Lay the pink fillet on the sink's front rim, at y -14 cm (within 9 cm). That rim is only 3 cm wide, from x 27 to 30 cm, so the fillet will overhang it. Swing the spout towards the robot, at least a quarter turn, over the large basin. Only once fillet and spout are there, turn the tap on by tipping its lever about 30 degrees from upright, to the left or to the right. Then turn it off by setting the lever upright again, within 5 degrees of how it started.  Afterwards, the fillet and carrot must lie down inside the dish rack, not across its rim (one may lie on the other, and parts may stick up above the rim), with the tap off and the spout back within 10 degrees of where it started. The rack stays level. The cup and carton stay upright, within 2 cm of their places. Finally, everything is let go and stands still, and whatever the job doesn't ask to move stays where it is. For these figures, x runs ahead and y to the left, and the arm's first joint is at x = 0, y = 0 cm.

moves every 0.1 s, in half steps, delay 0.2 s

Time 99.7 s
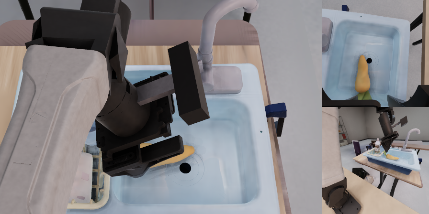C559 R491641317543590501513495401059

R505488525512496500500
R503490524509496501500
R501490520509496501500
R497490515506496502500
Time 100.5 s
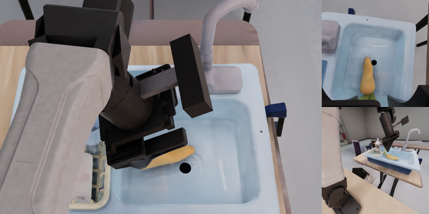C559 R492640321543590506515499401059

hold
hold
hold
R507520514503500499500
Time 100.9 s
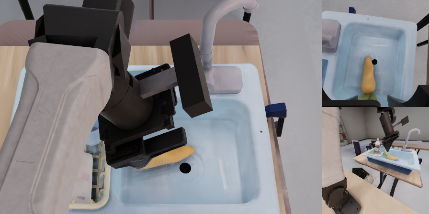C559 R491640321543590506516499401059

R516540530507500500500
R525564543508500498500
R526586544507500497500
R522590529
R516580515498500499500
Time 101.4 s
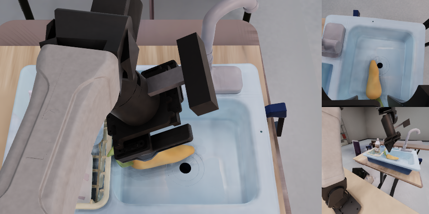C559 R494644325543590510515504401059

R511564498494500501500
R508556484489500502500
R502544479489500502500
R499536480490500501500
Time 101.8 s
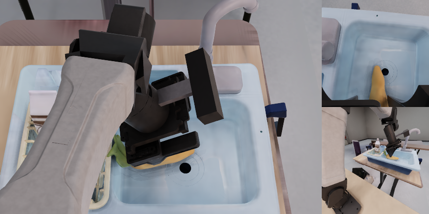C559 R497654328543590510514504401059

R495526485493500500500
R497522486493500500500
R497520486493500500500
R495520485493500500500
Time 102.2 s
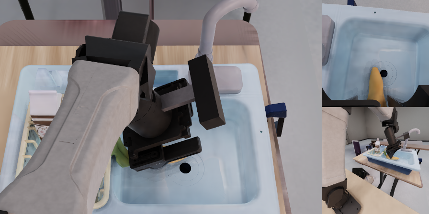C559 R497656327543590508514502401059

R497520486493500500500
R497514491
R499506497
hold
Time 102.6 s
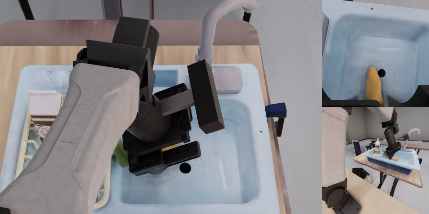C559 R497658325543590506514500401059

hold
hold
R501498498500500500495
R501496498500500500495
R501496498500500500490
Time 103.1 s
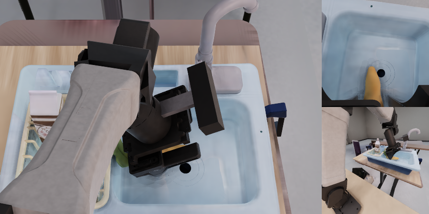C559 R497659325543590505514499401058

R500498500500500500490
R500498500500500500495
R500498500500500500490
R500498500501500498490
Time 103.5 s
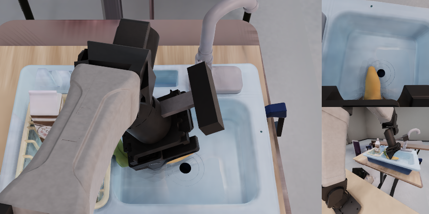C559 R497659325543590505514499401043

R501498503501500498490
R503470492500500500490
R505444484498500499490
R501400465494494501490
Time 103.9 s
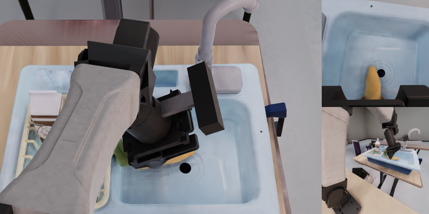C559 R497659325543590505514499401030

R498360448493488503495
R485346447502478504495
R473346446511468505495
R443380463520462506505
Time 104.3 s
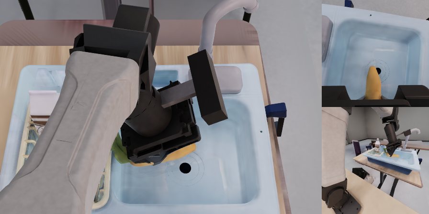C559 R497647323543590505518497402027

R422412484527460506500
R386450492528456509500
R356478497528452511500
R359490496526452512500
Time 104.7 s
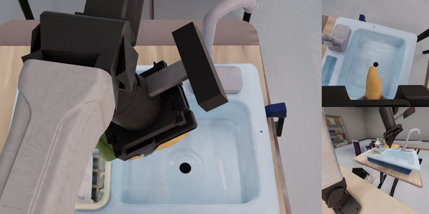C559 R491632318541589519531506405027

R375490494524458511500
R415502506523470508500
R443518518523480505500
R469542530518488505500
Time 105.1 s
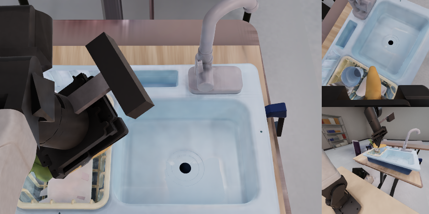C559 R470634315531589533552513416027

R479558539514492504500
R486554532509494504500
R487554523505496503500
R488552511501496503500
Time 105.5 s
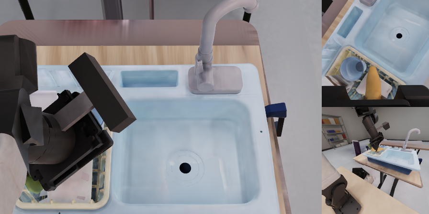C559 R467643316529588537556516419027

R490548501496496502500
R489528502
R491518503
R493510503501496503522
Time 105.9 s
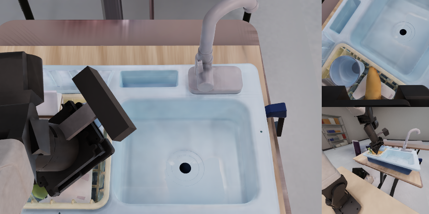C559 R466651316529589536557515419027

R492506504501496503522
R492504504501496503514
R492502504
R493502503
